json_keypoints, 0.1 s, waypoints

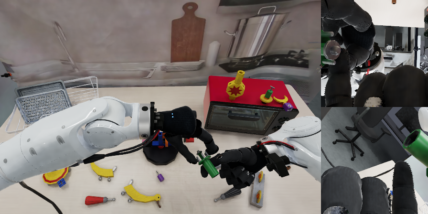R 273 -125 293, -21 80 56, 18 -53 83, 40, tips -14 -130 195, -7 -184 193, -4 -127 90, 6 -125 86, 10 -127 69. L 302 -99 305, -50 -39 -77, 45 -88 15, 21, tips -21 142 189, -18 167 180, -11 134 94, -1 132 79, 10 126 67. Camera 95 -10 697, 69 2 -72, 0 -100 -3
{"right": {"points": [298.1, -220.6, 225.2, 267.3, -108.9, 268.1, 278.2, -140.6, 317.3], "thumb": [-14.1, -129.8, 195.4], "index": [-6.8, -184.5, 193.0], "middle": [-3.8, -127.0, 90.2], "ring": [6.4, -125.3, 85.8], "little": [10.3, -126.6, 69.4]}, "left": {"points": [362.6, -51.5, 397.3, 311.4, -116.7, 308.1, 292.8, -80.4, 301.8], "thumb": [-21.4, 141.8, 189.0], "index": [-18.0, 167.1, 179.9], "middle": [-11.0, 134.0, 94.4], "ring": [-1.3, 131.8, 79.5], "little": [9.9, 125.6, 67.0]}}

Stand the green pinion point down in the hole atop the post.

{"right": {"points": [296.1, -213.9, 228.6, 264.8, -102.6, 272.0, 275.6, -133.8, 320.4], "thumb": [-14.2, -129.8, 195.4]}, "left": {"points": [361.5, -50.3, 397.9, 306.5, -106.9, 307.0, 297.3, -89.4, 303.8], "thumb": [-21.7, 141.5, 189.1], "index": [-18.2, 167.3, 180.1], "ring": [-1.4, 131.8, 79.4]}}
